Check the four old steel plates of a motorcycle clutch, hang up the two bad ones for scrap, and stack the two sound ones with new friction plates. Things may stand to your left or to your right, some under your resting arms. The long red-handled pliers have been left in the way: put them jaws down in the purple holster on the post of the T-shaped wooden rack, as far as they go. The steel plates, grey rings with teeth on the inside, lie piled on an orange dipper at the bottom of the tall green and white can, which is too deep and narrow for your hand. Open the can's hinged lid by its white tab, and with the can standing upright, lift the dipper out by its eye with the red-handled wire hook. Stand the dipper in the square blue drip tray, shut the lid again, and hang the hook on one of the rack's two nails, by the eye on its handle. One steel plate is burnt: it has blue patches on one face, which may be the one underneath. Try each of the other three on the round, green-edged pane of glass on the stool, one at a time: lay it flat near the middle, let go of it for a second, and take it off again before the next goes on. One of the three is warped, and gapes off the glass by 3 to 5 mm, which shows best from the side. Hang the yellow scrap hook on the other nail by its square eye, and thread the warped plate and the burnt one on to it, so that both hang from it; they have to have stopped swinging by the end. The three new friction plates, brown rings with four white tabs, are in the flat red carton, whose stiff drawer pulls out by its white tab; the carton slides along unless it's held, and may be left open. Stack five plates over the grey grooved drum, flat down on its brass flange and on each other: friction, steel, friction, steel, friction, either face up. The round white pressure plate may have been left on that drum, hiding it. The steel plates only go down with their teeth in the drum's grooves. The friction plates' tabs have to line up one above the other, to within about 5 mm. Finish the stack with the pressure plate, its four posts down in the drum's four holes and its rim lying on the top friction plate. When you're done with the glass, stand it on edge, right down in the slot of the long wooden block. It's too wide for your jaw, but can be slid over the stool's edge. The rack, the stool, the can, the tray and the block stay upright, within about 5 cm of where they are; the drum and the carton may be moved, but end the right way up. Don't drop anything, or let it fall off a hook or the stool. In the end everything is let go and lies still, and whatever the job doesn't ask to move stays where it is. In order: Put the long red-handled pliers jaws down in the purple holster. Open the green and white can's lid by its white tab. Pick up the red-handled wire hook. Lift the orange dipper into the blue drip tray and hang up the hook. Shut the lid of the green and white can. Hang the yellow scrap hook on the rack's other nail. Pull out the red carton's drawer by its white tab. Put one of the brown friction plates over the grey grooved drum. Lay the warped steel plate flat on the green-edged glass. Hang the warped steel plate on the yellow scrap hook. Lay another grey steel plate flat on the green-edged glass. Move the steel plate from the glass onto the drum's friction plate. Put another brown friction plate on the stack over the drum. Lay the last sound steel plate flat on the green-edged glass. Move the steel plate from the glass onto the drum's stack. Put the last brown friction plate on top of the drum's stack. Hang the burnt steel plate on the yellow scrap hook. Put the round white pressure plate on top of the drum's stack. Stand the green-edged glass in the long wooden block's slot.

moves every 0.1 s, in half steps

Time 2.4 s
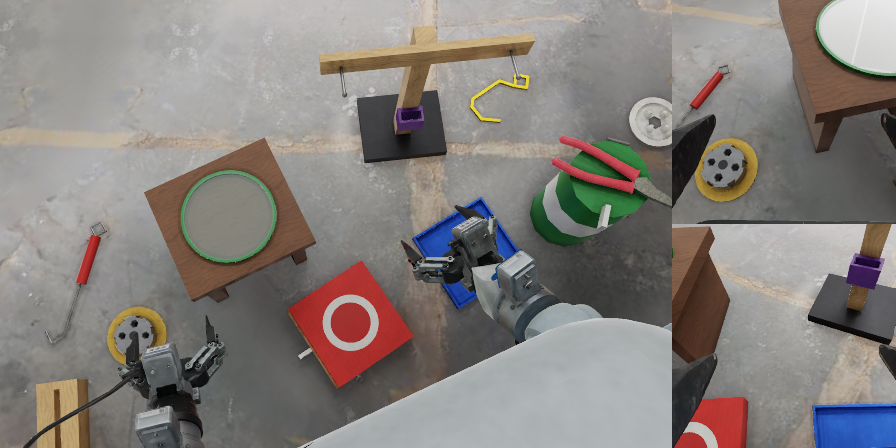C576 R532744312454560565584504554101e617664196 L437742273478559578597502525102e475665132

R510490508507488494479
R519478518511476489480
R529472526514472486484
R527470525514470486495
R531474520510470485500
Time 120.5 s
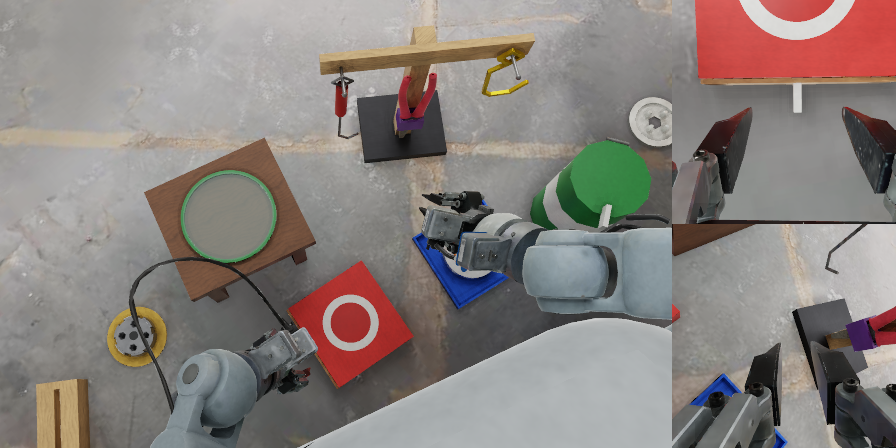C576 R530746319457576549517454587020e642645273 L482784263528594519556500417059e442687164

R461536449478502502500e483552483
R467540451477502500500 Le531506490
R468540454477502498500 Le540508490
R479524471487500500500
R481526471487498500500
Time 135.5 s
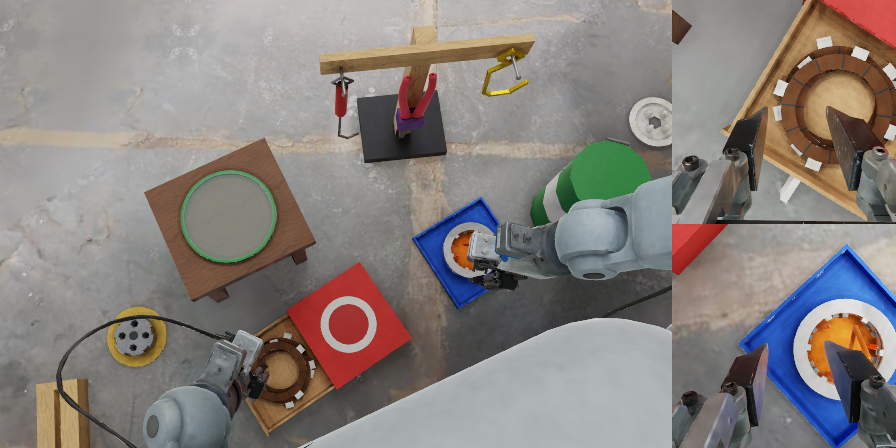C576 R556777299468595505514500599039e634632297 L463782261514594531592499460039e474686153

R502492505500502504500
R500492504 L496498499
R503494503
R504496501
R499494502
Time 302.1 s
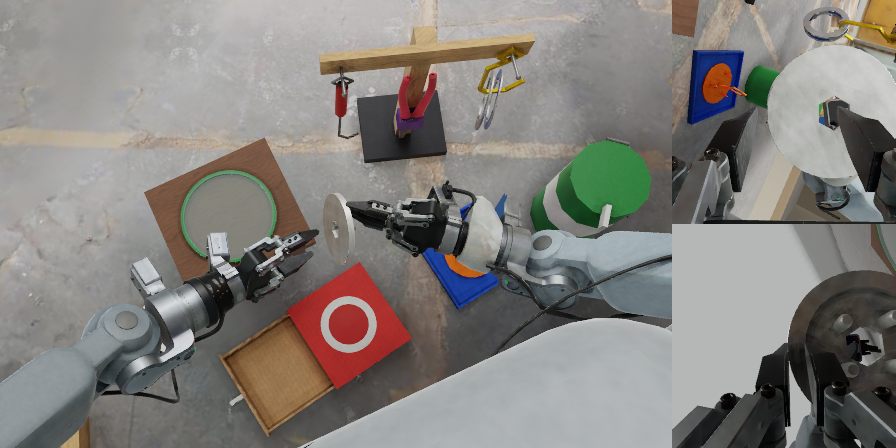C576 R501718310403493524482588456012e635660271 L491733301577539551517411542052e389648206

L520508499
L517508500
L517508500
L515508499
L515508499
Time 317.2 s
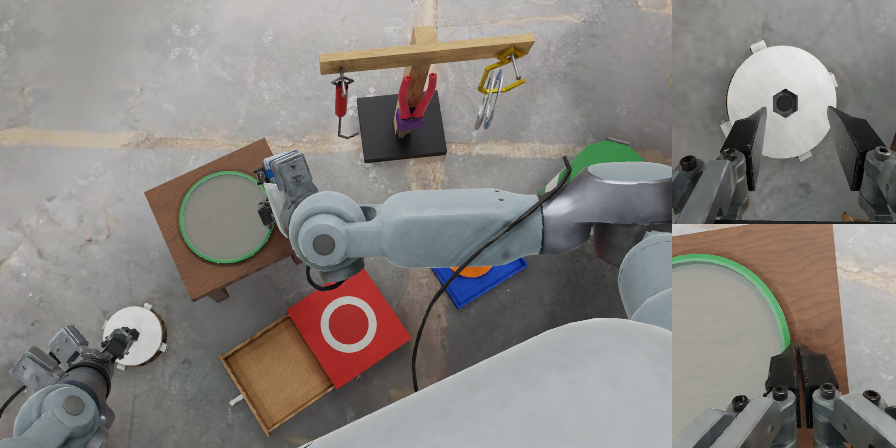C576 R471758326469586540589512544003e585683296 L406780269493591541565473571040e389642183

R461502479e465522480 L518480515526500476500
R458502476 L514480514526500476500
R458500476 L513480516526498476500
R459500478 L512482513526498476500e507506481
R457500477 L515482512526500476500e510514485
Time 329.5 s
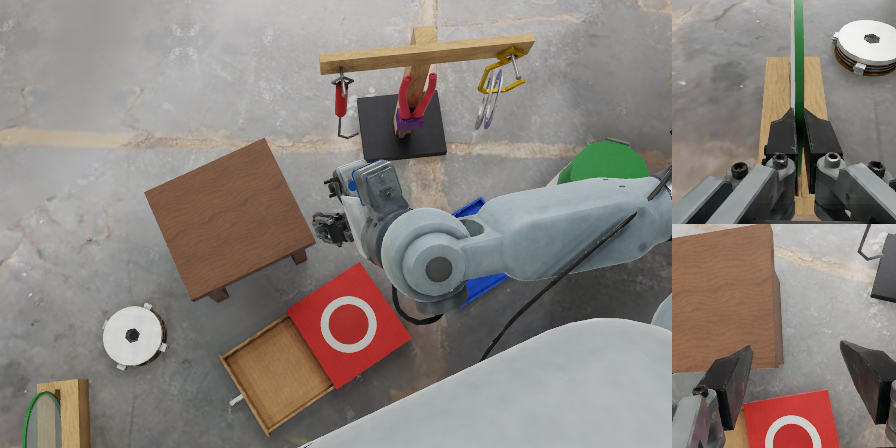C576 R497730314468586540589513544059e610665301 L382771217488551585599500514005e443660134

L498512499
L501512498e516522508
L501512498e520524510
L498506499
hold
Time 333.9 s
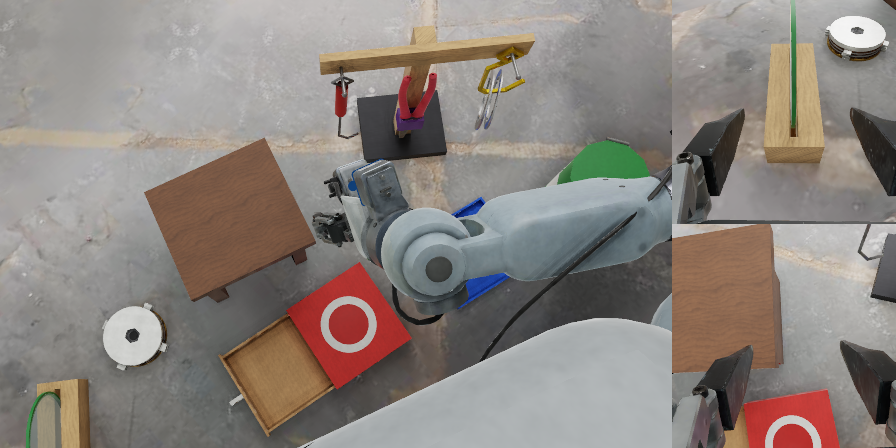C576 R497730314468586540589513544059e610665301 L385762198488550586599500514069e457660129

hold
hold
hold
hold
hold
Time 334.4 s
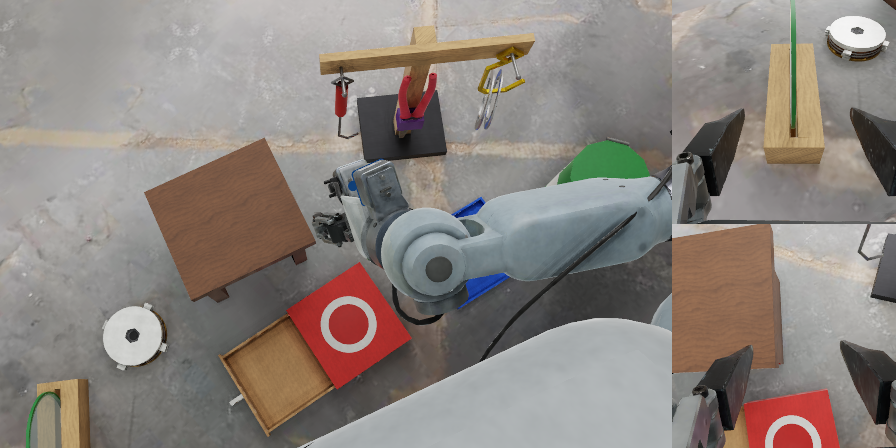C576 R497730314468586540589513544059e610665301 L385762198488550586599500514069e457660129

hold
hold
hold
hold
hold
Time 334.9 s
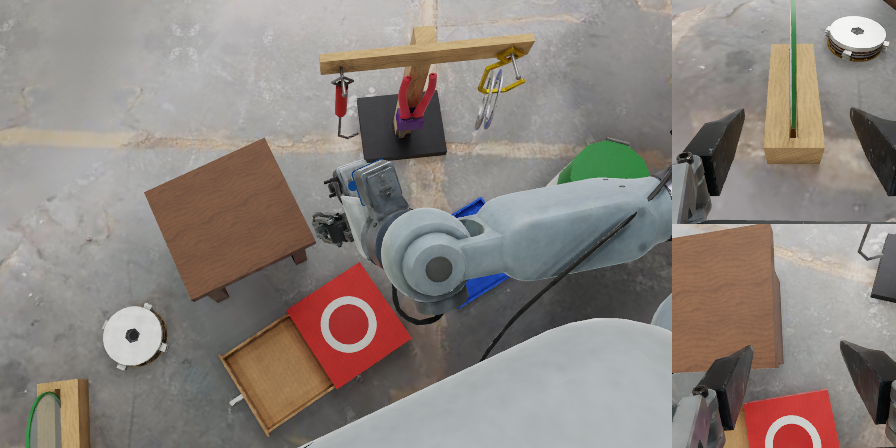C576 R497730314468586540589513544059e610665301 L385762198488550586599500514069e457660129

done
